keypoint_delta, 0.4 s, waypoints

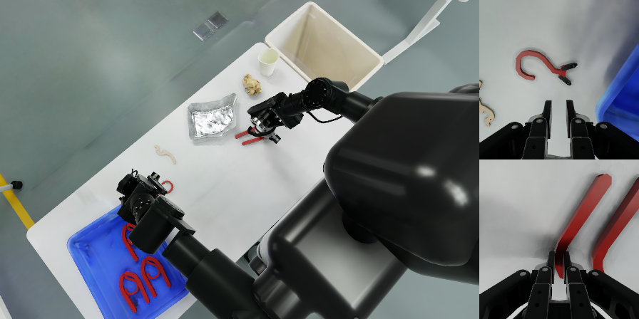R 104 1104 404, 12 99 13, -72 -1 70, 13. L -317 1038 170, -14 98 14, -55 4 -83, 19. Camera 1121, 0 96 26, 100 0 0

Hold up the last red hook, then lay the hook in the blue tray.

R500500500490500509509500491 L505514509487497506506500502
